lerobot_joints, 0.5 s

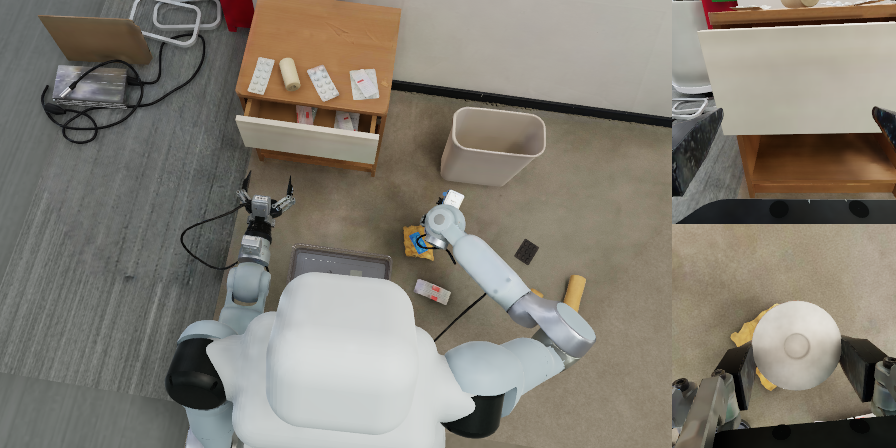R joints -34 46 -27 92 112 -22 66, 463 -261 146, 28 -11 -96, -36 -93 0, 54. L joints 90 -87 -31 -115 -1 1 1, 487 214 385, 100 -3 -8, -3 -100 -3, 101. Camera -5 9 1549, 30 2 -95, 10 -100 1
{"right_j1.pos": -34.2, "right_j2.pos": 45.8, "right_j3.pos": -26.8, "right_j4.pos": 92.1, "right_j5.pos": 111.9, "right_j6.pos": -21.9, "right_j7.pos": 66.0, "right_grip.pos": 53, "left_j1.pos": 89.8, "left_j2.pos": -86.8, "left_j3.pos": -31.4, "left_j4.pos": -114.6, "left_j5.pos": -0.9, "left_j6.pos": 1.3, "left_j7.pos": 0.9, "left_grip.pos": 100}

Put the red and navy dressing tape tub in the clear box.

{"right_j1.pos": -26.6, "right_j2.pos": 51.4, "right_j3.pos": -49.0, "right_j4.pos": 103.7, "right_j5.pos": 112.8, "right_j6.pos": 1.1, "right_j7.pos": 74.6, "right_grip.pos": 38, "left_j1.pos": 89.8, "left_j2.pos": -86.8, "left_j3.pos": -31.4, "left_j4.pos": -114.6, "left_j5.pos": -0.9, "left_j6.pos": 1.3, "left_j7.pos": 0.9, "left_grip.pos": 100}
